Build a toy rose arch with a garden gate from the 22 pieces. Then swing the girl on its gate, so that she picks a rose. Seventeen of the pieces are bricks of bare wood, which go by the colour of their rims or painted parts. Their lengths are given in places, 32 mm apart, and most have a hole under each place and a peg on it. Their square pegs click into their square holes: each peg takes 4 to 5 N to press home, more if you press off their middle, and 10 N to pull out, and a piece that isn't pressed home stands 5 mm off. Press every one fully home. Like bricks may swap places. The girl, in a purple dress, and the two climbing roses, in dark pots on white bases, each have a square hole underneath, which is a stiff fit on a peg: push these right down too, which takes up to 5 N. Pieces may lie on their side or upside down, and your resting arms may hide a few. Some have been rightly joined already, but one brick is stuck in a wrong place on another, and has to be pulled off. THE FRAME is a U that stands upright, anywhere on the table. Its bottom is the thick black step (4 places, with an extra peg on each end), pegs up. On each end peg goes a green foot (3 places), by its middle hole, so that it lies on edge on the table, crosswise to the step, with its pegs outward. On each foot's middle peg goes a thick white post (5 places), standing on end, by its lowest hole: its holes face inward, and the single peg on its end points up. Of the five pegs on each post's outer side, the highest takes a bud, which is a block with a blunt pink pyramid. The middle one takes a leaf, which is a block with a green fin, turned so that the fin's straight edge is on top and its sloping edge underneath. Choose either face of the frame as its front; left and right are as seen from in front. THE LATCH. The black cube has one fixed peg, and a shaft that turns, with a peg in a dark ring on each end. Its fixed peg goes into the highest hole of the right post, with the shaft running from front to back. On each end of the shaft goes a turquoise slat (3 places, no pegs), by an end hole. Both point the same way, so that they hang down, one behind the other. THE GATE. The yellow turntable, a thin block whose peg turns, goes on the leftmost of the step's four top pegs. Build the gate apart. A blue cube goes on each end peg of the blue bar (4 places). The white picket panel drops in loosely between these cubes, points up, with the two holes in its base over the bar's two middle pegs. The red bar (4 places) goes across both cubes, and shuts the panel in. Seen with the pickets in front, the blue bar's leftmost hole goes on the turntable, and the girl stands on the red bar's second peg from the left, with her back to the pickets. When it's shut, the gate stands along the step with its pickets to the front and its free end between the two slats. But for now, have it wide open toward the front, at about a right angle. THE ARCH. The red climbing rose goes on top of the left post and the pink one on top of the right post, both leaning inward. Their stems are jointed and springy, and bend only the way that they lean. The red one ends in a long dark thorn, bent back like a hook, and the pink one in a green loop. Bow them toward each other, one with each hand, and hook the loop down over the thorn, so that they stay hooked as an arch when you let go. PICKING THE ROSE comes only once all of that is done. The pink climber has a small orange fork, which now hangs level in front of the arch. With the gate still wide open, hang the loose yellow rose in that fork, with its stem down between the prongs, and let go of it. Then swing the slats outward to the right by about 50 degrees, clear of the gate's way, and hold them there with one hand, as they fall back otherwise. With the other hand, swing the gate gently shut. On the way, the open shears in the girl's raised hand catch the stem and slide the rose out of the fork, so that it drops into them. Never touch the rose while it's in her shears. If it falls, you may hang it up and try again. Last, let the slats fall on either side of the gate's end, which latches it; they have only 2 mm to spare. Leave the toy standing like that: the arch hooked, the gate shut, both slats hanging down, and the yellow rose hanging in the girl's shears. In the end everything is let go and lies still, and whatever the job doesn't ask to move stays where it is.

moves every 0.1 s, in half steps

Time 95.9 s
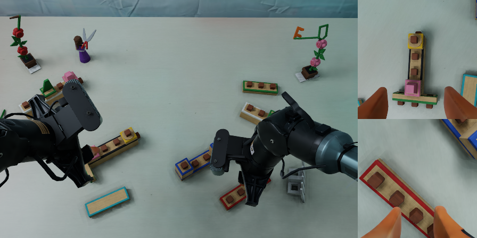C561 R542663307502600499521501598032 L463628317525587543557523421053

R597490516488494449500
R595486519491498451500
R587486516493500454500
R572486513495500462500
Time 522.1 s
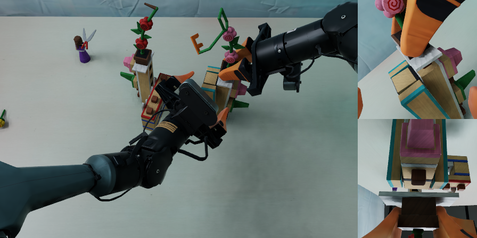C561 R529628356429567520475502403031 L520631345552527581571538441099

R502508502500504498490
R502512502
R502514500499504496490
R502510500
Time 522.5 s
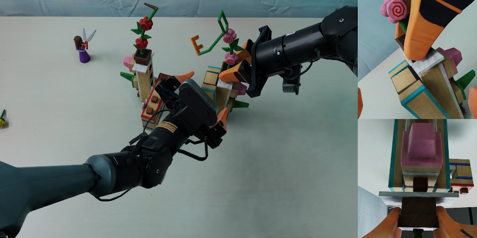C561 R530630356430568521473502404031 L520631345552527581571538441099

R502506500
R502506498
R502508498
R498508498
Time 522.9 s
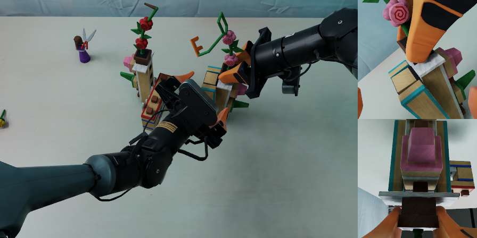C561 R530631356430568521472502404031 L520631345552527581571538441099

R494506499
R495504497
R499504494
R503504493
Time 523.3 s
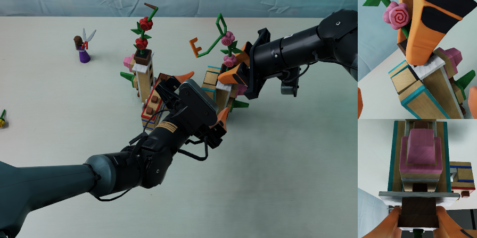C561 R529631356430569522472502404031 L520631345552527581571538441099

R507502495
R506502499
R507502503
R503500506
